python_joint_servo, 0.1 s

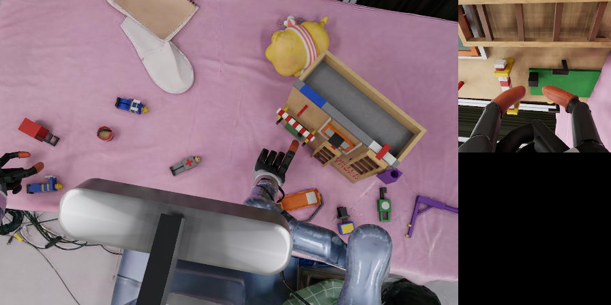R joints 67 -103 35 -84 30 71 112, 469 -154 95, 96 -26 9, 8 -2 -100, 21, tips 28 105 113, 23 122 138, 4 69 73, -14 77 67, -32 79 67. L joints -10 -63 -19 -102 9 43 -22, 300 477 79, 66 -55 -51, 28 81 -51, 61, tips -17 83 130, -3 137 152, 7 71 81, 25 77 72, 45 80 77. Camera 228 -36 1111, 18 4 -98, 20 -98 0
right.servo_j([1.173, -1.794, 0.610, -1.469, 0.523, 1.234, 1.957])
right.gripper.move(0.021)
right.move_thumb(0.028, 0.105, 0.113)
right.move_index(0.023, 0.122, 0.138)
right.move_middle(0.004, 0.069, 0.073)
right.move_ring(-0.014, 0.077, 0.067)
right.move_little(-0.032, 0.079, 0.067)
left.servo_j([-0.176, -1.104, -0.329, -1.773, 0.159, 0.755, -0.393])
left.gripper.move(0.061)
left.move_thumb(-0.017, 0.083, 0.130)
left.move_index(-0.003, 0.137, 0.152)
left.move_middle(0.007, 0.071, 0.081)
left.move_ring(0.025, 0.077, 0.072)
left.move_little(0.045, 0.080, 0.077)

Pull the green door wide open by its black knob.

right.servo_j([1.176, -1.791, 0.614, -1.467, 0.526, 1.234, 1.955])
right.gripper.move(0.027)
right.move_thumb(0.028, 0.105, 0.112)
right.move_index(0.023, 0.121, 0.137)
left.servo_j([-0.117, -1.183, -0.341, -1.684, 0.308, 0.826, -0.413])
left.gripper.move(0.068)
left.move_index(-0.003, 0.136, 0.152)
